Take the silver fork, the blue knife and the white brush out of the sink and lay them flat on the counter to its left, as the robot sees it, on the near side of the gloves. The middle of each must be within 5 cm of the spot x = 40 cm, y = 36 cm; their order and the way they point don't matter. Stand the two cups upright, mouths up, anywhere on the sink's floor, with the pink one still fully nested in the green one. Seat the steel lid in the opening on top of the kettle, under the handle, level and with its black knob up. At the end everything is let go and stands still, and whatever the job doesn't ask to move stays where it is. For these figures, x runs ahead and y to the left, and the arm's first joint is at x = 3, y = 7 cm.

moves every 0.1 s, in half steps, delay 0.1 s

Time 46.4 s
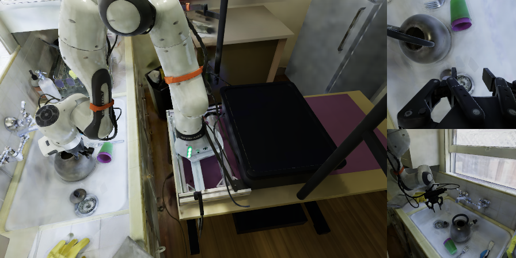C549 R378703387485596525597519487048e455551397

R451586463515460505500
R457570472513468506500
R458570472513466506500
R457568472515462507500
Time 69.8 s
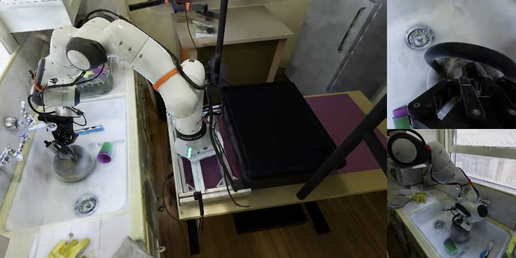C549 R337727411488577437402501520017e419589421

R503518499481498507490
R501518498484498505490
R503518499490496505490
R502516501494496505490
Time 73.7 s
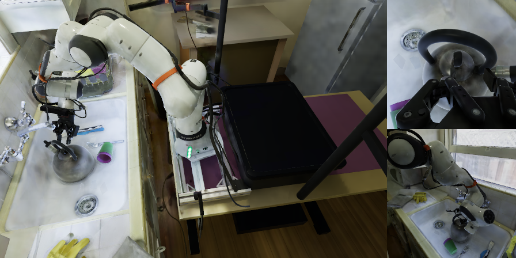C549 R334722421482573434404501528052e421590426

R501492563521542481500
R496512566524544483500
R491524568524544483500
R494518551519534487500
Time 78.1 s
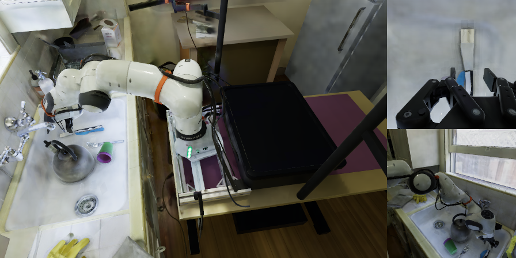C549 R312754470472596503472489595052e411626416

R499500504
hold
hold
R490522505
R484538505
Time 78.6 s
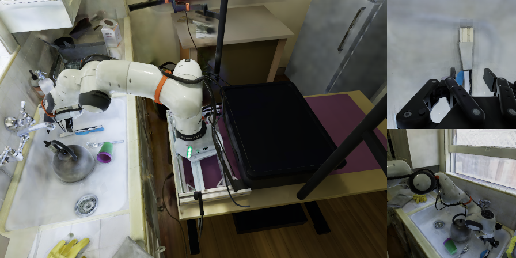C549 R312754471472596504472488595052e411627416

R482540505
R484546505
R484542505
R483536507
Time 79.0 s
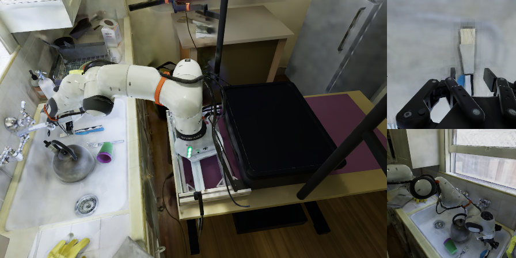C549 R311759471473596505472487595052e412633417

R484530505
R486522504
R489516503494498500500
R491512501494498500500
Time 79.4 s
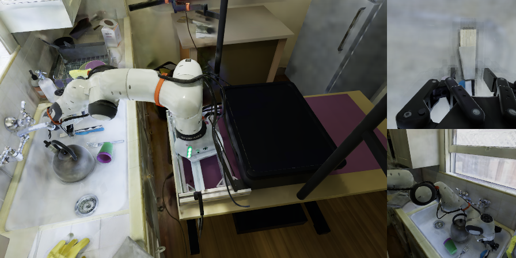C549 R309763471472596506472486595052e413640419

R496510501494498498500
R498510499494500498500
R500510500492500498500e507508525
R500508500492500498500e507508525
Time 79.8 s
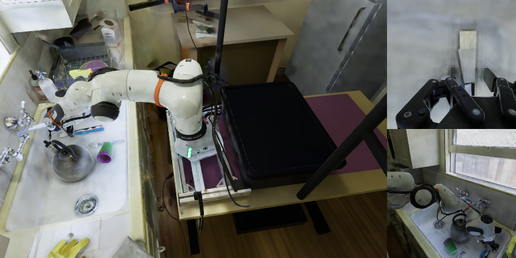C549 R308765472471596506472485595052e414643420

R503510499492500498500
R504512499492500499500
R505514497494500498500
R506516495494500498500
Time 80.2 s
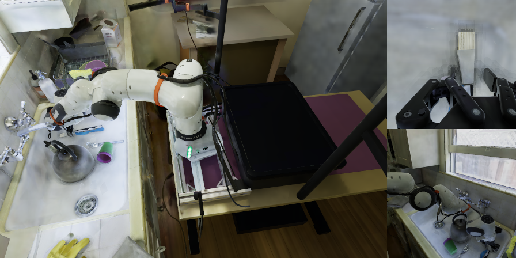C549 R308765472471596506472486595052e414643421

R506516495494498498460
R506516495494498498460
R508518496494498498460
R511518497492500498460
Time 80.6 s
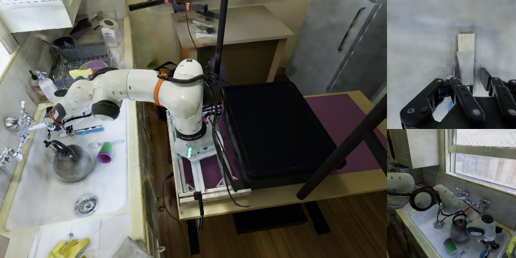C549 R307764472471595506472485595035e415644421

R513520498492500498470
R516514497492500498477e502498513
R516514497492500498477
R516514497493500496477
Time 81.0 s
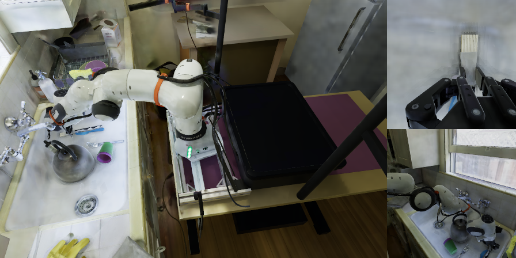C549 R307764472471595506472485595023e415644422

R516514497495500496490
R516514497495500496490
R516514497494500498490
R516514497494500498490
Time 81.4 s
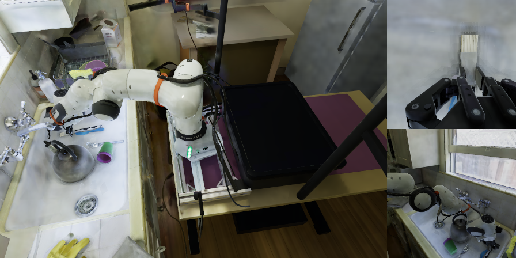C549 R307764472471595506472486595023e415643422

R516514497494500498490
R516514497494500498490
R516514497494500498490
R516512497494500498490
R516514497494500498490
R516514497494500498490
R516514497494500498490
R516514497494500498490
R522486496494500498490
R531458495494500498490
R554426481491496495490
R573396462489488494490
R597378432483480493490
R590400428483482495490
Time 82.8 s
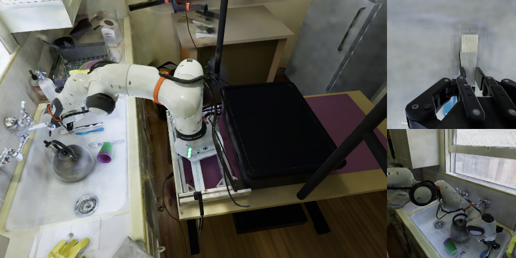C549 R310758474471595506471485594023e413634421

R611400409480476491490
R626402399480472491490
R609422415483478493490
R616410411483476495490
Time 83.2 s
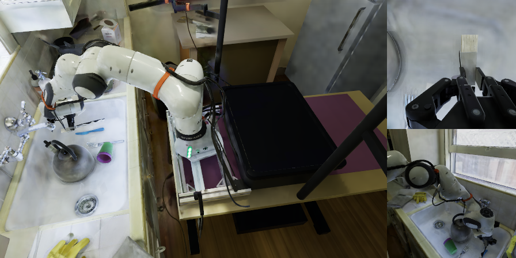C549 R319747466474596497462492592023e413613420

R622400406480472496490
R602416421484476497490
R611404415482474498490
R617396407478472497490
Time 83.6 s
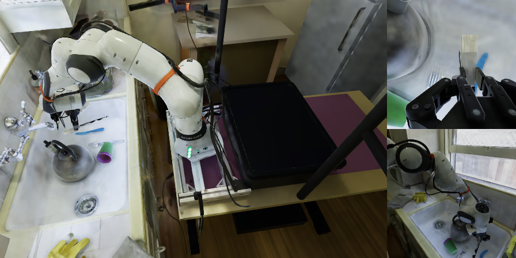C549 R330738458477597491453497588023e416596419

R601414419480476498490
R610404411478474497490
R617396403476470497490
R600414416480476498490
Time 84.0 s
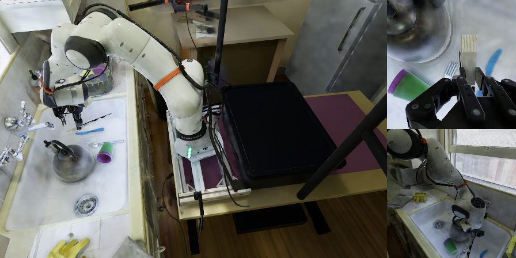C549 R341729451480597484444502583023e422583418

R608404410478472497490
R604410409480472498490
R606414403482470496490
R604418403482470496490
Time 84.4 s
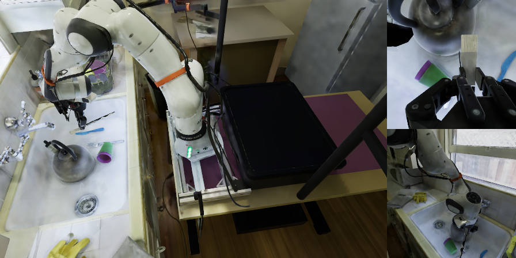C549 R351719443484596476437508577023e430572417

R587432416486474498490
R586438414486474498490
R585440409489472496490
R590440402487470496490
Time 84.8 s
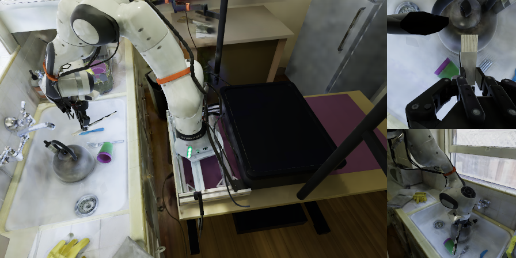C549 R360713434488595471430513571023e437564415

R577446415489474496490
R578448411488474498490
R579452408489474496490
R584454399489470496490
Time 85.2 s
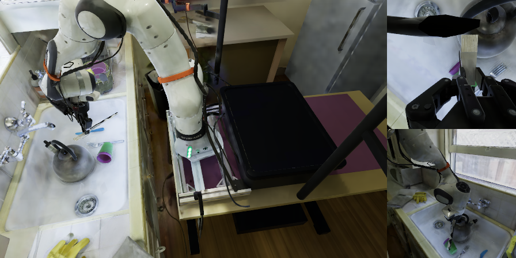C549 R367708424493595468424516564023e442559412

R574458412490474497490
R571460407492474498490
R572462405493474496490
R577464396491472495490
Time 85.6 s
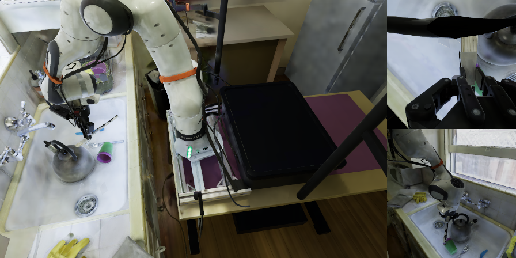C549 R373706414498594466419518555023e447556410

R568468412493478496490
R568468410493478496490
R569470408494478494490
R571472401494476492490
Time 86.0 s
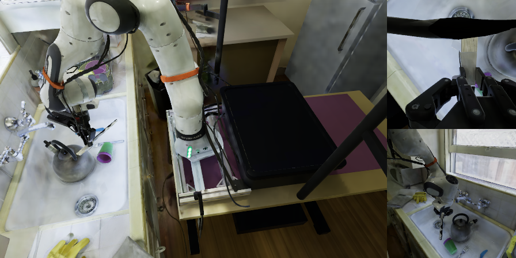C549 R378704402503594466414520546023e450553407

R564472415494480494490
R565474414495478494490
R568474412495478494490
R570474405496476492490
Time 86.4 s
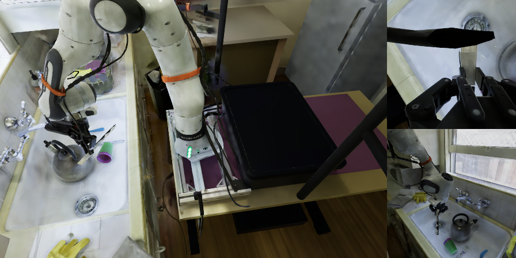C549 R383704391509594466410522537023e452552404

R563474419495480494490
R564476417495480494490
R564476417497480497490
R568478410497478497490
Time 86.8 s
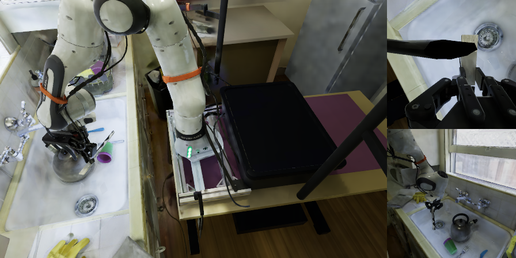C549 R388703379514593467407524529023e454551401

R561478425499482497490
R560482424500482500490
R556484423499482502490
R556488417501482504490
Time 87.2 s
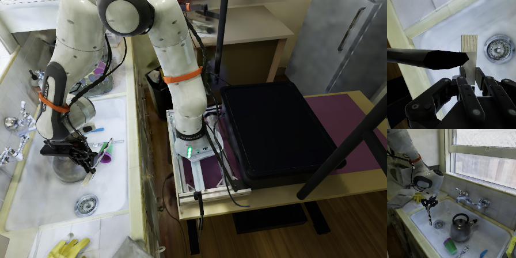C549 R393703366518593467405525521023e455551398

R550488434500486506490
R549492430499486508490
R548494427499486510490
R549496417499486510490
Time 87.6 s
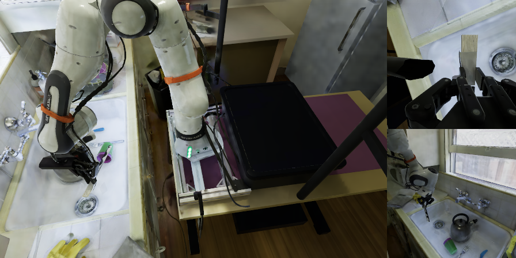C549 R397703355518594470403522513023e456551394

R545496430499490508490
R542502427499490510490
R541508425500490513490
R539512416500490515490
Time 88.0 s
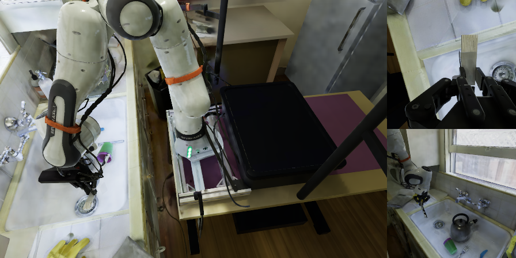C549 R400703343515595471402517507023e457551390

R538512432501492511490
R537514430500492513490
R532516426500492515490
R530518417499492516490
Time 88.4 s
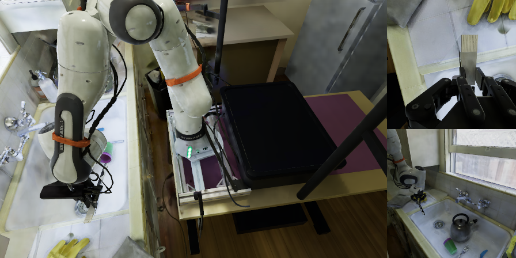C549 R403705332509596473401510502023e457552386

R528516431500494515490
R528516425500494515490
R525518422500492515490
R523520413499492516490
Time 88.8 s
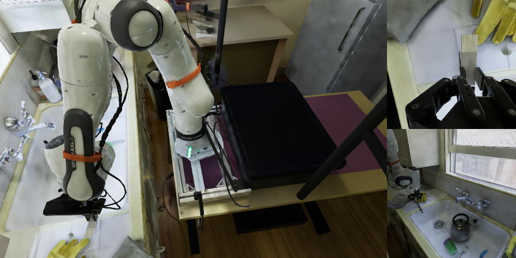C549 R406708321502596473400501498023e456555380

R520516429500492515490
R520524435500492513490
R517526447501492511490
R513528454501492511490
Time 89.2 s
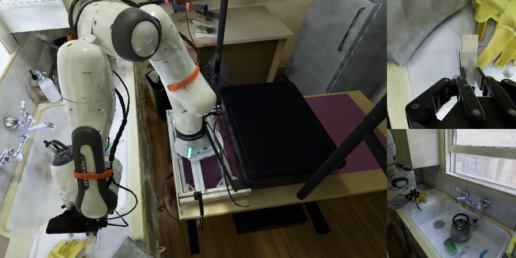C549 R409710309495596472400494495023e455558373

R510526461501494509490
R509522471502494507490
R507522485503496505490
R504520495
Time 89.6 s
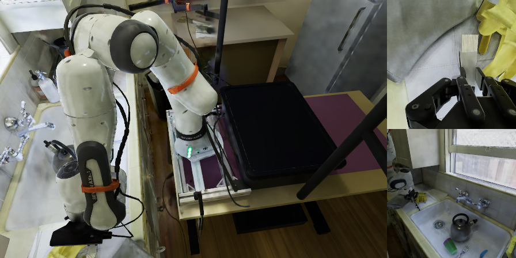C549 R410714303492596472401490493023e454562368

R504520501
R503520503
R506520502
R506520502
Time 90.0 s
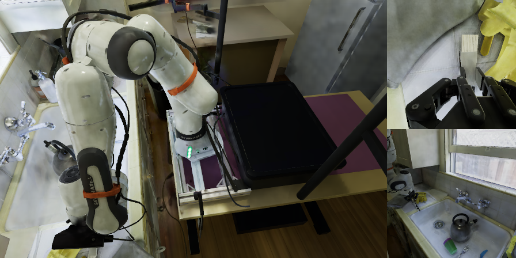C549 R410717302491596473401489493023e452565366

R506514502
R508508501
R508502501
R508498502
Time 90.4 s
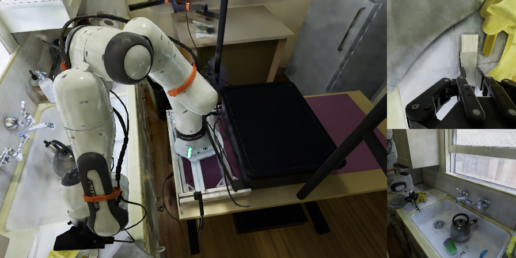C549 R409720302491596474401489494023e451566365

R508496502
R508494502
R508496502
R509496505
R509496505
R509496505
R509496505
R509496505
R509496505
R509496505
R506496506
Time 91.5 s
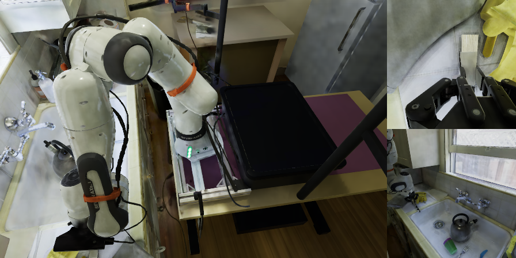C549 R410720301491596473401489494023e450567365

R506498508
R505498510
R505498510
R505498510
R505498510
R505498510
R506498508
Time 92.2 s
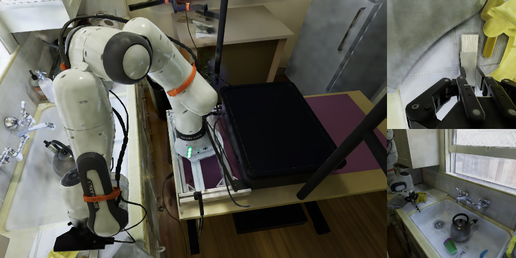C549 R410720301491596473401489493023e450567365

R505496506
R503494503
R501494503
R499494502
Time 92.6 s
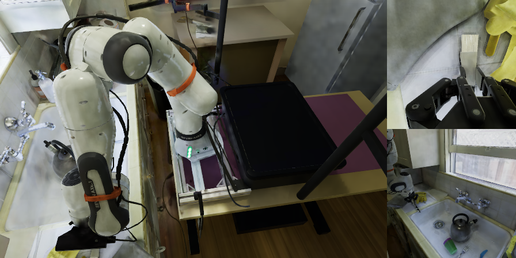C549 R410720302491596473401489492023e450567365

R499494502
R499494502500500500514
R501494503500500500511
R502494501500500500511
R502494501500500500505
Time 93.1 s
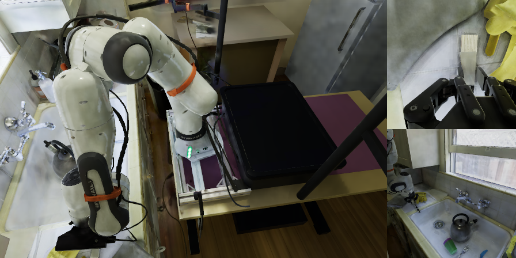C549 R410720302491596473401489492032e450567365

R502494501
R502494501
R502494501
R502494501
R502494501
R502494501
R501494503
R501470503
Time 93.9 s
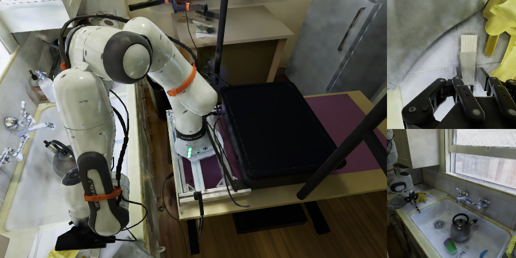C549 R410720302491596473401489492034e450566365

R501446503
R499428531500492500500
R499420563501486498500
R499434590503480497500
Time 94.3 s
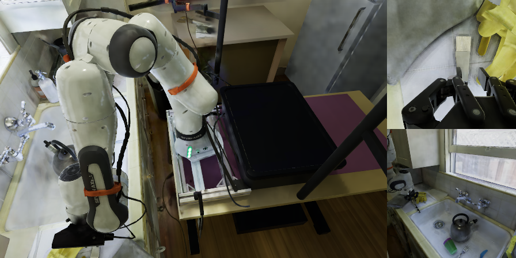C549 R409714303489596472401486490034e453562368

R495452608503478497500
R495468610503476497500
R502482580501482496500
R502488574501482496500
